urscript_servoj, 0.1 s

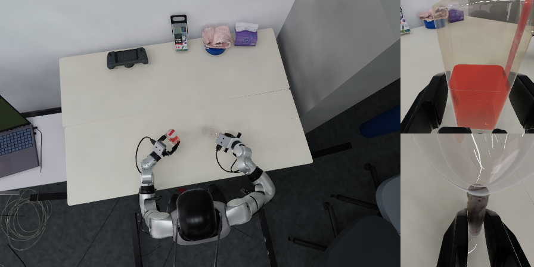R joints -27 -53 13 -25 1 54 41, 333 -177 79, 65 29 -71, 72 -55 43, 14. L joints -26 24 -2 1 -17 17 -44, 354 64 100, 61 -78 -15, -79 -62 1, 56. Camera 79 -16 1238, 24 -4 -97, -17 -99 0
servoj([-0.4625, -0.9215, 0.2198, -0.4348, 0.0228, 0.9507, 0.7174]) # right
rq_move(212) # right
servoj([-0.4481, 0.4133, -0.0390, 0.0159, -0.2897, 0.3049, -0.7681]) # left
rq_move(80) # left

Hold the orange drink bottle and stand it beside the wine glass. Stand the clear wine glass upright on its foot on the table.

servoj([-0.4898, -0.7901, 0.2073, -0.3962, 0.0564, 0.9292, 0.6805]) # right
rq_move(232) # right
servoj([-0.3763, 0.4160, -0.0213, -0.0738, -0.2940, 0.3299, -0.7292]) # left
rq_move(97) # left
